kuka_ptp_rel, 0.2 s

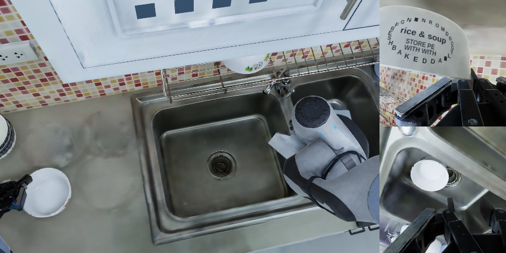R joints -9 -5 -7 -151 -44 153 78, 439 -407 142, 12 -35 -93, 84 53 -9, 41. L joints 23 26 21 -132 -87 104 143, 493 430 99, 65 -64 -41, 62 76 -18, 7. Camera 141 18 1113, 38 -8 -92, -20 -98 0

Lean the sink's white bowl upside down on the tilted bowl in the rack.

R: PTP_REL {A1 -1.86, A2 4.52, A3 -1.28, A4 1.66, A5 4.82, A6 3.77, A7 -1.83}
R: GRIP(40.3)
L: PTP_REL {A1 -0.01, A2 -0.03, A3 -0.08, A4 -0.17, A5 -0.27, A6 0.15, A7 0.19}
L: GRIP(0.0)
